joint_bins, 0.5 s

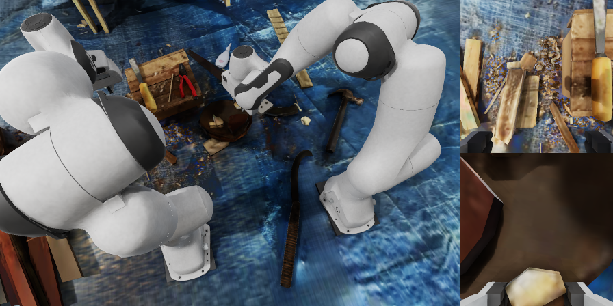R joints 12 30 18 -126 -14 152 -27, 462 -19 60, -5 2 -100, 92 38 -4, 45. L joints 10 -9 10 -136 1 131 53, 460 468 297, 6 1 -100, 18 -98 0, 75. Camera -132 171 970, 39 -9 -92, -25 -97 0

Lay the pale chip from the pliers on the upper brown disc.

129 128 127 128 128 128 128 212 128 128 128 128 128 128 128 255
